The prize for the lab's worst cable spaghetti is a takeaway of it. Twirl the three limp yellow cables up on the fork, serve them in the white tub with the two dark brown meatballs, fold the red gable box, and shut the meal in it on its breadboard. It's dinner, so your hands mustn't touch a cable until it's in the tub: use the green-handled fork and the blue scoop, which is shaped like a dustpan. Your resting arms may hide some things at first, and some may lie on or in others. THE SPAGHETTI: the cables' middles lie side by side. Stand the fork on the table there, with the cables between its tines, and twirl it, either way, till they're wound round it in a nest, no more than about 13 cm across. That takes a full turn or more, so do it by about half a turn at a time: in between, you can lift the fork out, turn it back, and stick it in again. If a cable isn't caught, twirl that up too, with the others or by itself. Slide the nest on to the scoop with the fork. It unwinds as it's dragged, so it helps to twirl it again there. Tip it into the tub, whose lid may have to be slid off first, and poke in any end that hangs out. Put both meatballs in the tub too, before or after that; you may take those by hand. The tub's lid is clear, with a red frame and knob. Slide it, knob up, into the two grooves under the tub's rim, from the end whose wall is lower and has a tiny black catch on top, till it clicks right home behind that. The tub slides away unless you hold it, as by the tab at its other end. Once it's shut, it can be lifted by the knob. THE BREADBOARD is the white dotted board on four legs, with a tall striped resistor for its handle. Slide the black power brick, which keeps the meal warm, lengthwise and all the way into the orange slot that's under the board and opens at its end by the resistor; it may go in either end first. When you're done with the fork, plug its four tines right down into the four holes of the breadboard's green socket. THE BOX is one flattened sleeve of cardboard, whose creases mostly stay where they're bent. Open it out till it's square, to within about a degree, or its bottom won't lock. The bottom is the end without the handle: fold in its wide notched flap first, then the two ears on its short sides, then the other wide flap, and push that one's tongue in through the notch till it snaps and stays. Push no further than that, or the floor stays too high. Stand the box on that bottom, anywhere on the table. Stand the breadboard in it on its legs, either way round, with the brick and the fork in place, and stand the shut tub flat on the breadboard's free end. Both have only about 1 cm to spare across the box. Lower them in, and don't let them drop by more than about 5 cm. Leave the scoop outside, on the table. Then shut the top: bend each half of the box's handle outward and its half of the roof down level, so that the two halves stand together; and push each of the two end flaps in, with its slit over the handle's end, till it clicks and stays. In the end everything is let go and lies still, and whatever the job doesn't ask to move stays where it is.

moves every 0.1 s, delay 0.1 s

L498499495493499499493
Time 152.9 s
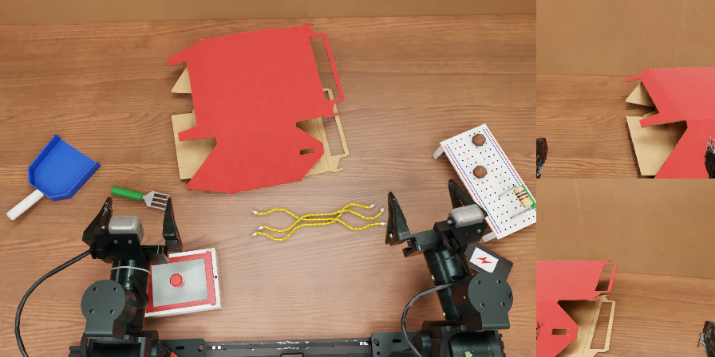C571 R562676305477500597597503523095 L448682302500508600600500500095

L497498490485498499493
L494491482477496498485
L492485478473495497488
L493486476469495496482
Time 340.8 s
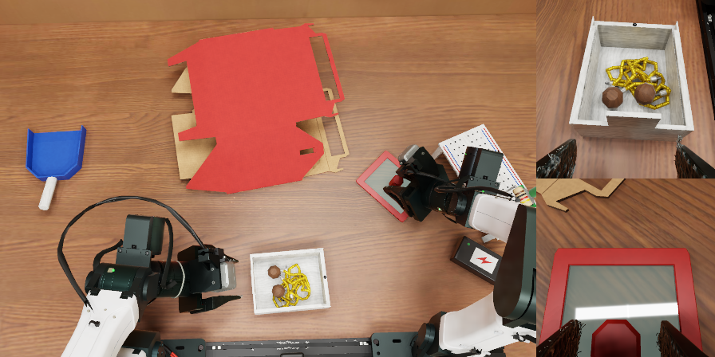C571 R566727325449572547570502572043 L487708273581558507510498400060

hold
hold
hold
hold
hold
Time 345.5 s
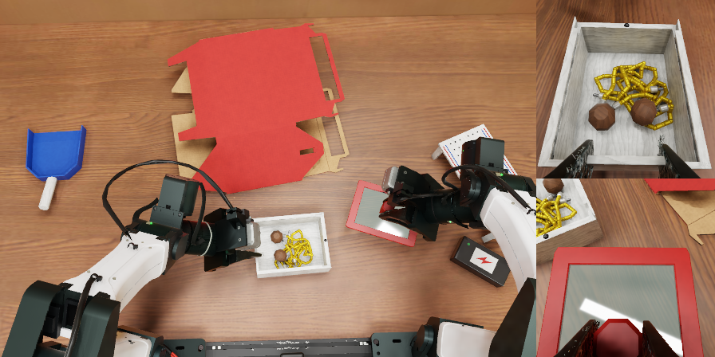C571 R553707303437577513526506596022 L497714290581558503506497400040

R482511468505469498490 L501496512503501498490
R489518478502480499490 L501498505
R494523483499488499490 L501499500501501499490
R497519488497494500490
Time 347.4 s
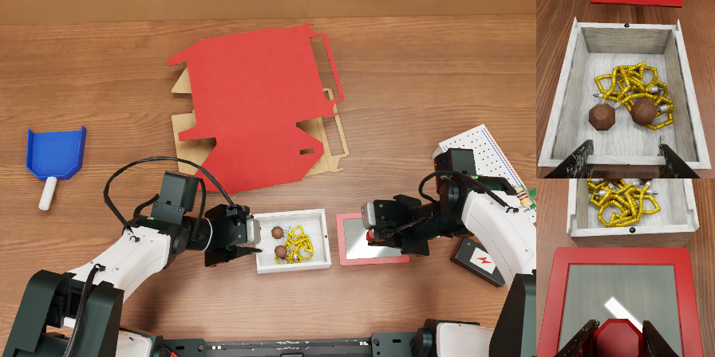C571 R548712293438578496495502600022 L497715292582558504505499400040

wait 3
R497498506501499500490
R495496513502498500490
R494496515502497500490
R495495518503497500490
R496496517503497500490
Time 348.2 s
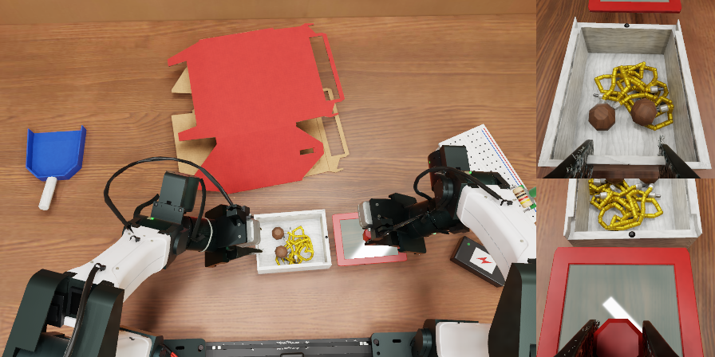C571 R547713294438578492492504600022 L497715291582557503505499400040

R496496516503497500490
R497495514504498500490
R498494512504499500490
R500496507502500500490
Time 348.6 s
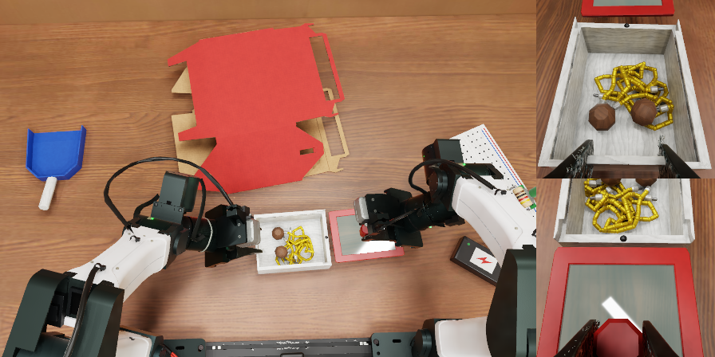C571 R546713296438578490490504599022 L497715291582557503505499400040

R500499502
R500498503
R500498502
R500498501
R500498502
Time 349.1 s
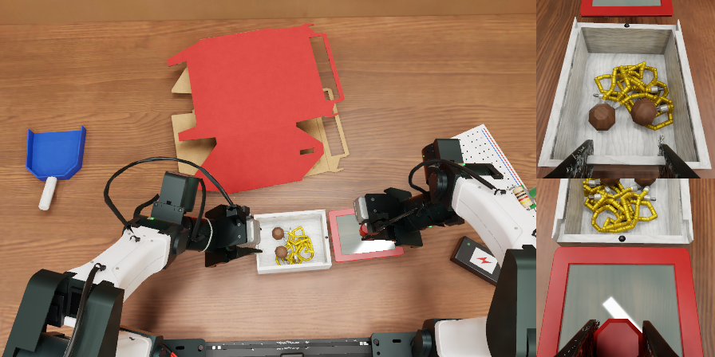C571 R546713296438578491490503599022 L497715291582557503505499400040

R500498502
R500498501
R500498502
R500498502
R500498501
R500498502
R500498502
R500498501
R500498502
R500498502
R500497503
R500497503
R500497503
R500498502
R500498502
R500498501
R500498501
R500498502
R500498502
R500498501
R500498502
R500498502
R500498501
R500498501
R500498502
R500498502
R500498502
R500498502
R500498502
R500497503
R500497502
R500497502
R500498502
R500498502
R500498501
R500498501
R500498501
R500498501
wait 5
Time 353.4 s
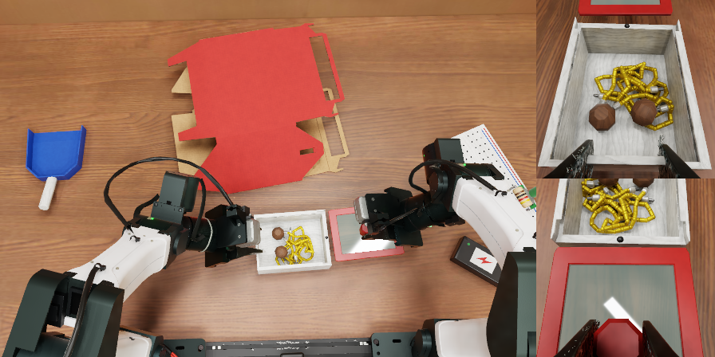C571 R546713296438578492490502599022 L497715291582557503505499400040

hold
R497499498499501499490
R495498496
R494499495499502498490
R494501495498503498490
R495504496498503496490
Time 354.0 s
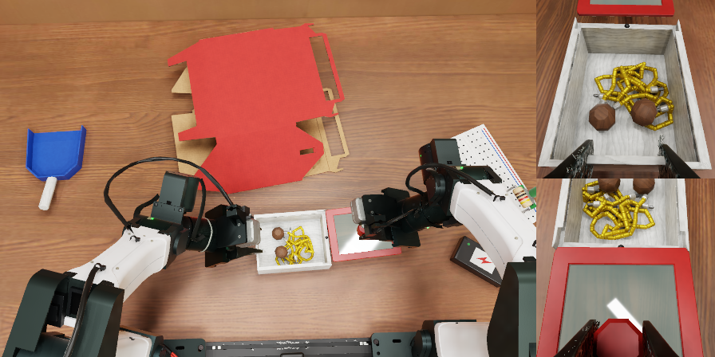C571 R544712296438578493489500599022 L497715291582557503505499400040

R497506496497503495490
R498506496497502494490
R499506496497502495490
R497505497497502497490
